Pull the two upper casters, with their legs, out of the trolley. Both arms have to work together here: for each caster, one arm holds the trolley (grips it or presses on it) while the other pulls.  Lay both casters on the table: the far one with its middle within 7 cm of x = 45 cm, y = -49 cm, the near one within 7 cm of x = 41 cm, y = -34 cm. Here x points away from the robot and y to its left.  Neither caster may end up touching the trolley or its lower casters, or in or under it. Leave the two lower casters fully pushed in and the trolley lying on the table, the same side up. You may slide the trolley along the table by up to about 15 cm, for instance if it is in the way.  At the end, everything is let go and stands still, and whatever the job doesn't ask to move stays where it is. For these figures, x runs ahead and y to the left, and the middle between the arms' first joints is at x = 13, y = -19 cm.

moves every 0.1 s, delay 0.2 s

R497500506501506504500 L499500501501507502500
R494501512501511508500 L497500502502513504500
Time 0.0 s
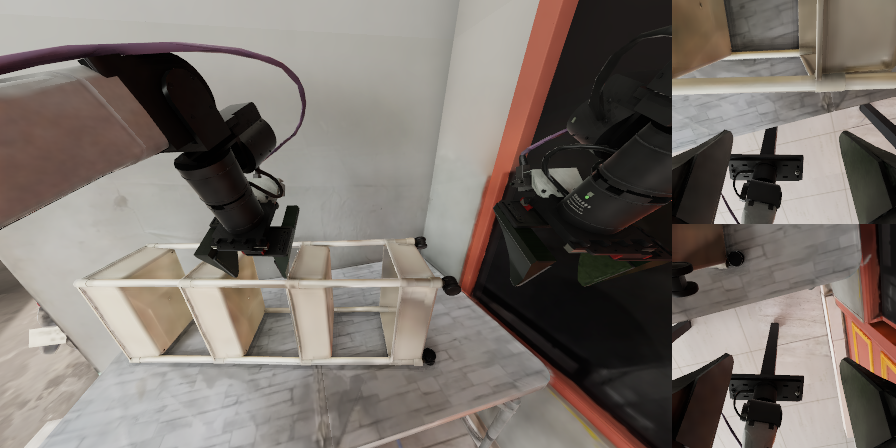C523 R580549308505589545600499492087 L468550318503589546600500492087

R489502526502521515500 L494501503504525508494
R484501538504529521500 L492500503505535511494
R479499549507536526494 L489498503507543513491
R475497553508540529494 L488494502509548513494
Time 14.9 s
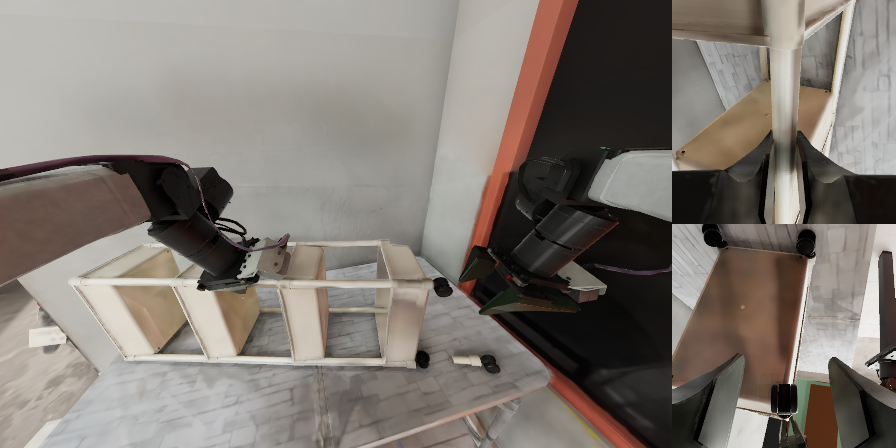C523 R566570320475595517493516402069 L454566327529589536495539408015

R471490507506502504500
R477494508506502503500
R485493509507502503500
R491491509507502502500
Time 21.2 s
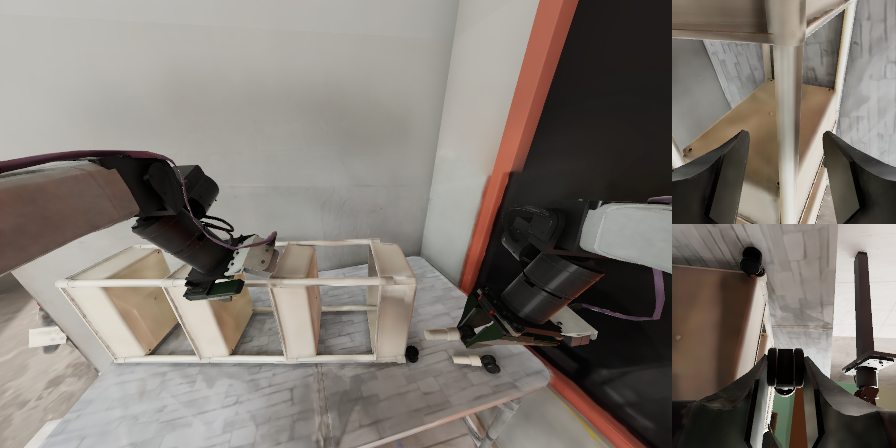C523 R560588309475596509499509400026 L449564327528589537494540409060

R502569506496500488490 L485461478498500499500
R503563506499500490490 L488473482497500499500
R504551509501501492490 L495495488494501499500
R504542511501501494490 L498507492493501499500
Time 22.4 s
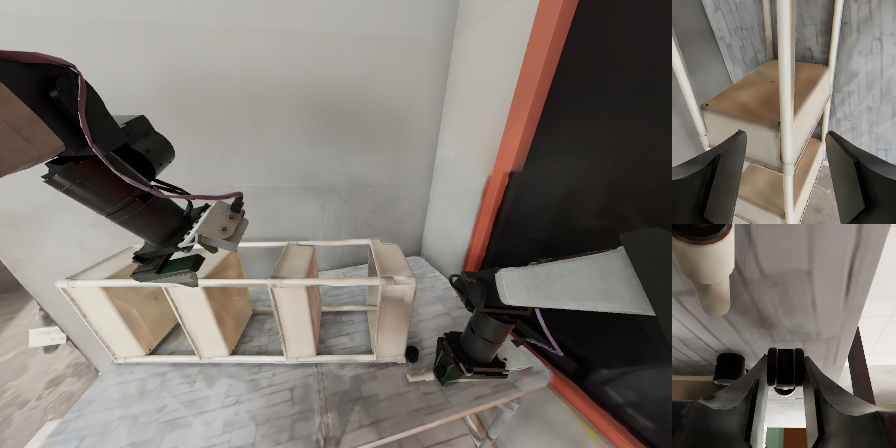C523 R558622313485599499502499400026 L444548320528588538495541409064

R502506496499500496490
R501505495498501497490
R501503496
R501502498
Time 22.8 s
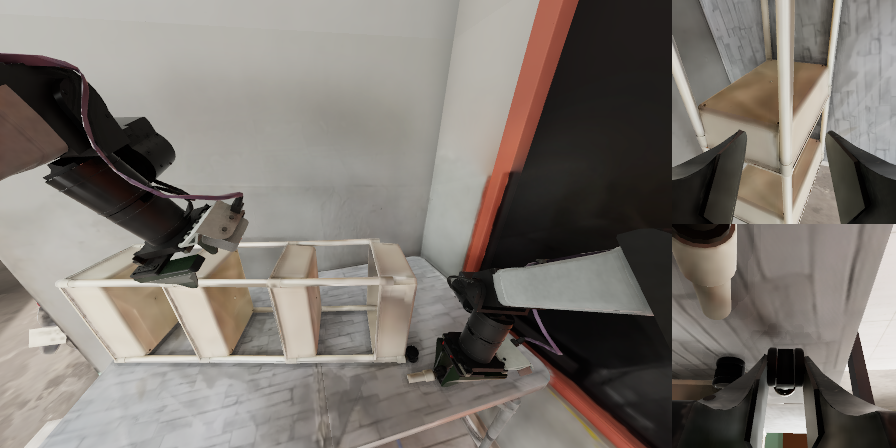C523 R558623313488599499503499400026 L443548320528588537495540408064

R500501498
R499501498
hold
hold
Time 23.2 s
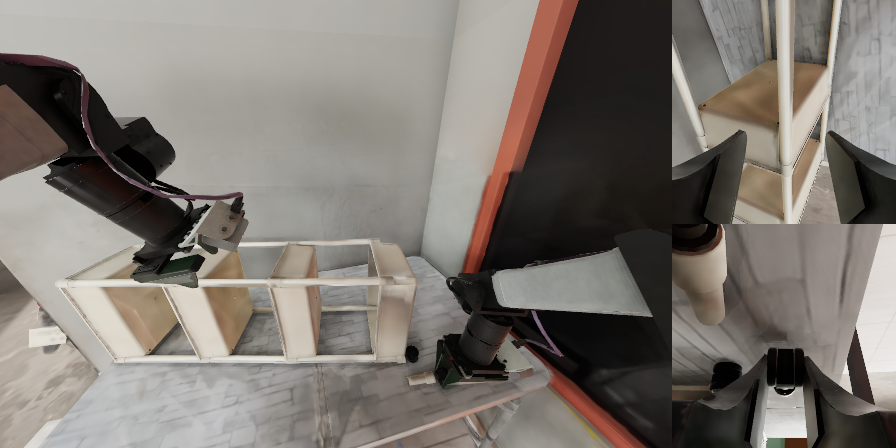C523 R559624312489599498502498400026 L443548320528588537495540408064

hold
R499500500500499501520
R500500500500499501520
R500500500500499501518
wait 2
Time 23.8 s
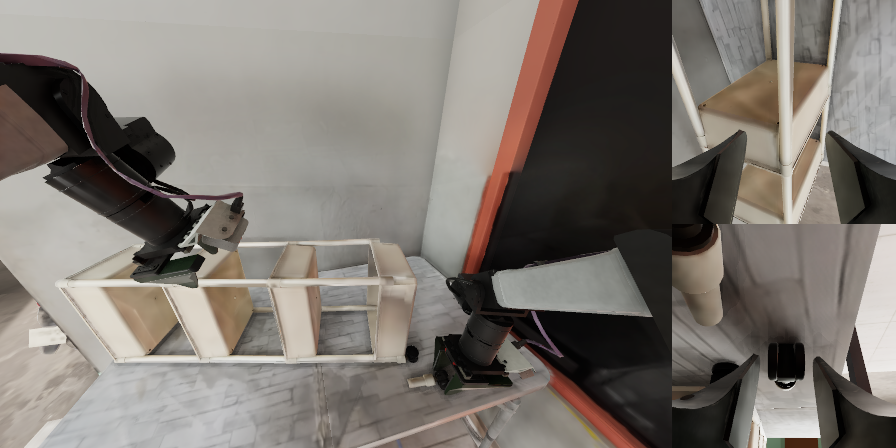C523 R559624312489599498501498400044 L443548320528588537495540408064

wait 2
R500491498499500500500
R499484495498500500500
R500467494
R502451494498499500500
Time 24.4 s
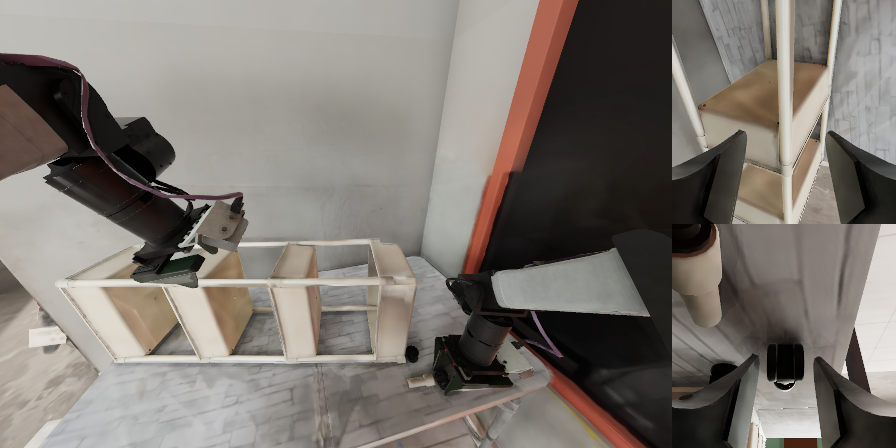C523 R559624311489599497502497400044 L443548320528588537495540408064

R509435494
R514427490
R517430485500500500506
R517437482499500500506
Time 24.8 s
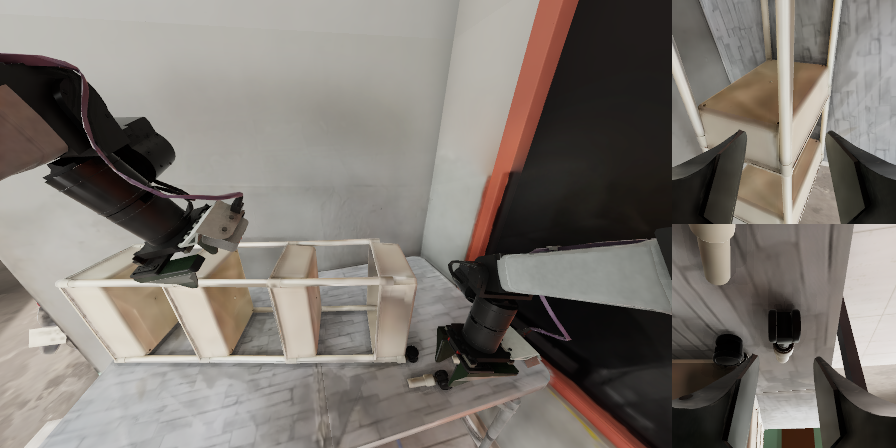C523 R559613312489599496503496400044 L443548320528588537495540408064

R512451483499500500500
R509462487
R505474489
R503481492
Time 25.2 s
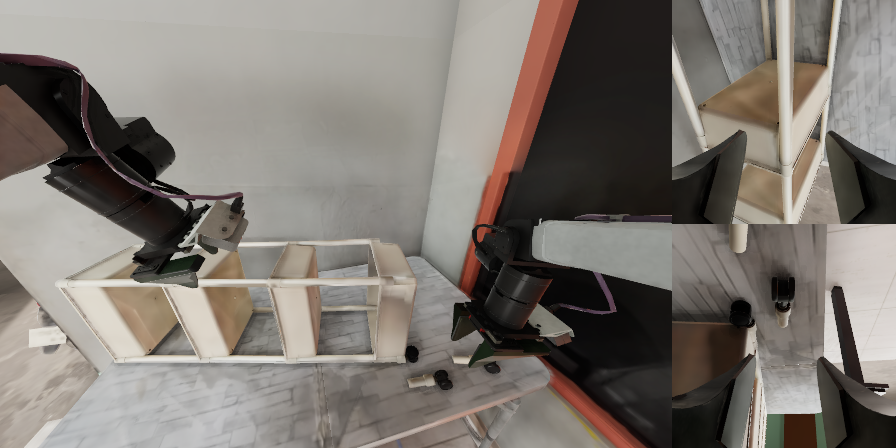C523 R565597311489599498502498400050 L443548320528588537495540408064

R501485493
R501486495
R502486497
R502488498503500499500
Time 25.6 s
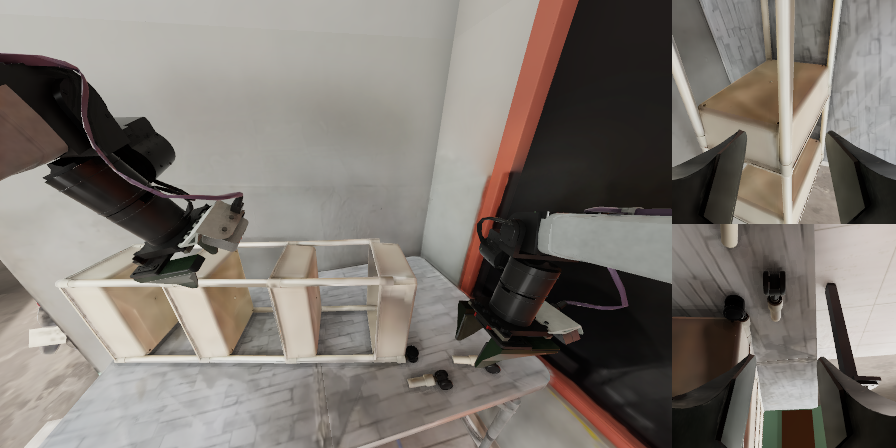C523 R565595309489599495503495400050 L443548320528588537495540408064

R502491499503500500500
R500496499
hold
hold
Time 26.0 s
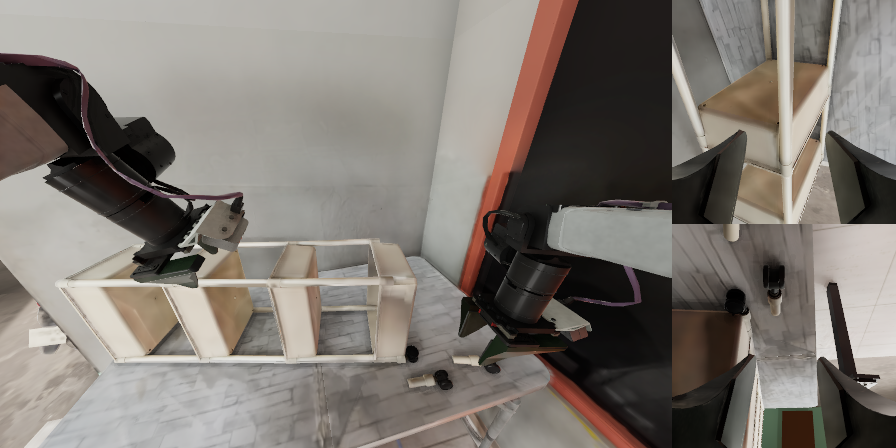C523 R566591308489599497503498400050 L443548320528588537495540408064

hold
hold
hold
hold
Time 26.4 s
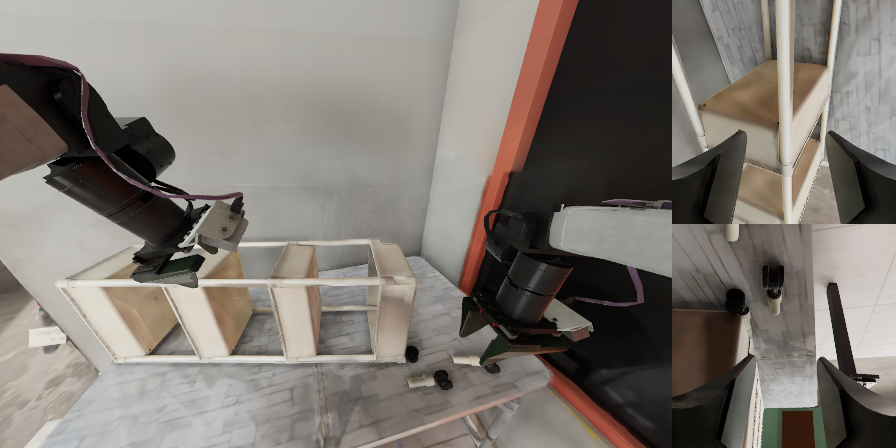C523 R566591308489599497503498400050 L443548320528588537495540408064

hold
hold
hold
hold
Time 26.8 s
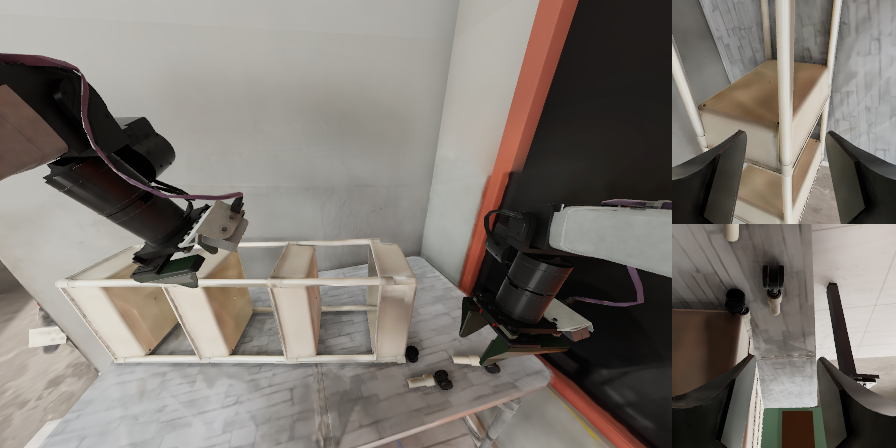C523 R566591308489599497503498400050 L443548320528588537495540408064

hold
hold
hold
hold
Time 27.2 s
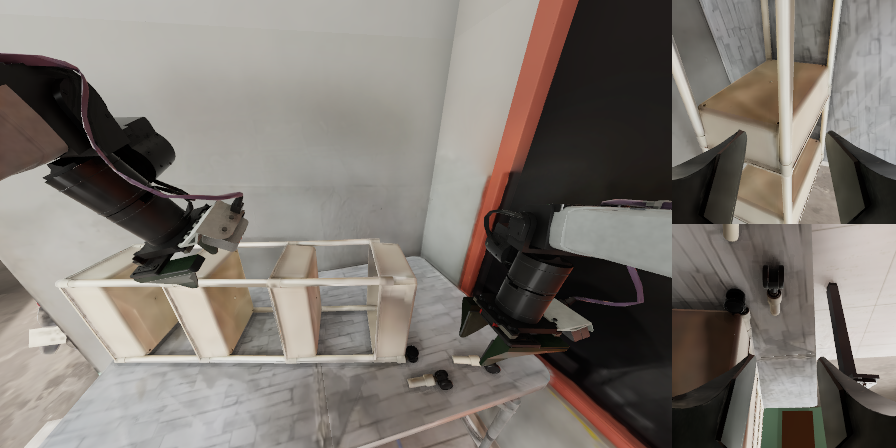C523 R566591308489599497503498400050 L443548320528588537495540408064

done
